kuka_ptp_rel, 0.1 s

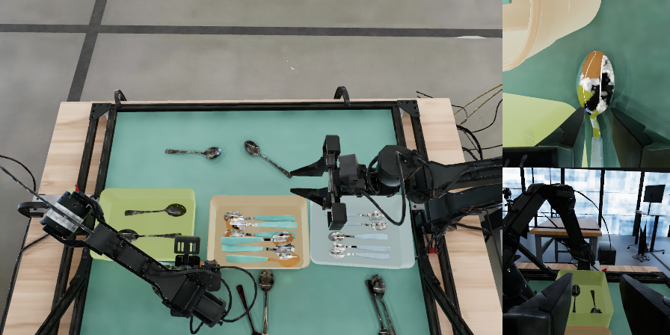R joints -2 58 33 26 -1 0, 5 -91 299, 1 100 0, 100 -1 0, 33. L joints -31 121 79 -64 -19 -30, -115 164 18, 41 5 -91, -91 7 -41, 17. Camera -290 -16 1016, 42 2 -91, 0 -100 -2

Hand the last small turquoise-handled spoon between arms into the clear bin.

R: GRIP(33.8)
L: PTP_REL {A1 0.00, A2 -0.18, A3 -0.27, A4 0.18, A5 0.02, A6 -0.01}
L: GRIP(17.2)
